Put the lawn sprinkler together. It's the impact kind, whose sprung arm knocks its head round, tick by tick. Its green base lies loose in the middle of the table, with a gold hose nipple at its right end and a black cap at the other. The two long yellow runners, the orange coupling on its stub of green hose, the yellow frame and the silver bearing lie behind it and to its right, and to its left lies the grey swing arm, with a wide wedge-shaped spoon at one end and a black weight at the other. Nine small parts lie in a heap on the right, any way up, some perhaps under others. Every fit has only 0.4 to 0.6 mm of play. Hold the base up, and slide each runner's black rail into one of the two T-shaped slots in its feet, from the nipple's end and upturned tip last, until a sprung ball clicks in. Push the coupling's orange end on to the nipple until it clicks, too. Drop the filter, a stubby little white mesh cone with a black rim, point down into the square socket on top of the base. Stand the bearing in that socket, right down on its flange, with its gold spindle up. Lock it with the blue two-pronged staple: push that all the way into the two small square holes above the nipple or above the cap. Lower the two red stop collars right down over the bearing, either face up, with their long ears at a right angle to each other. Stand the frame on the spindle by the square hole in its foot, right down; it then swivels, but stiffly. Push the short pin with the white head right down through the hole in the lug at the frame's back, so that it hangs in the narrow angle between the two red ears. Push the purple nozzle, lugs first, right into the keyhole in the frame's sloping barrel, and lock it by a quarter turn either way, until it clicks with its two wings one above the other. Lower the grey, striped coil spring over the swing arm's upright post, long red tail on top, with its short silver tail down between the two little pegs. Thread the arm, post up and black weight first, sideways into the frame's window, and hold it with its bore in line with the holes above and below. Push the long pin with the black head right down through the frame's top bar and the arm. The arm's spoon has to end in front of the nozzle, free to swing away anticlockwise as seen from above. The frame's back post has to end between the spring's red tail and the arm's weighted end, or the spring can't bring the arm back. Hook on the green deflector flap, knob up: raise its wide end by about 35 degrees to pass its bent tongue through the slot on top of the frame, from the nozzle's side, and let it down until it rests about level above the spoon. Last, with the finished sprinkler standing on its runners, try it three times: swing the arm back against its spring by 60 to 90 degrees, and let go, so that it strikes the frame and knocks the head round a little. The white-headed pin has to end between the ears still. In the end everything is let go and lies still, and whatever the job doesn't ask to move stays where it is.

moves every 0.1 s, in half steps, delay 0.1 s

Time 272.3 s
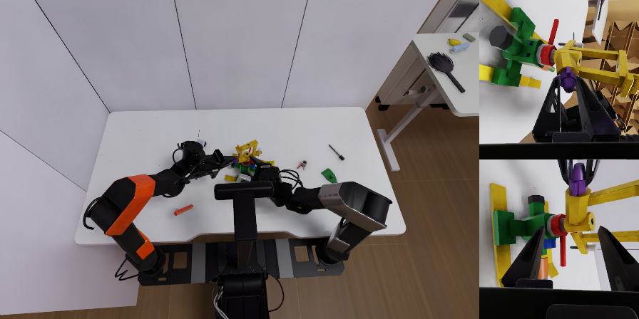C561 R513699358452538579525420554060 L502696361579542545540409514017

L496502502544522525490
L496502502547524525490
L496502502547524525490
L495502503547524525490
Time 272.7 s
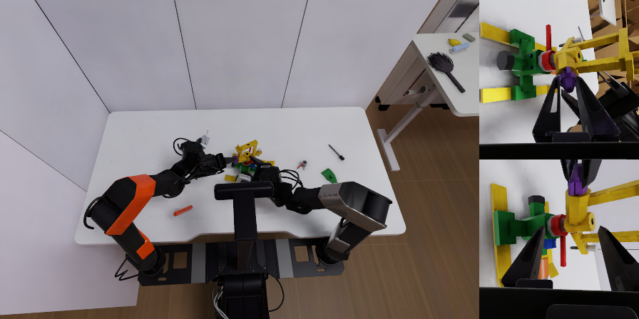C561 R513699358452538579525420554060 L503696361579541545555419478017

L496502502547526525490
L496500502547526525490
L496500502547524525490
L497498504547524525490
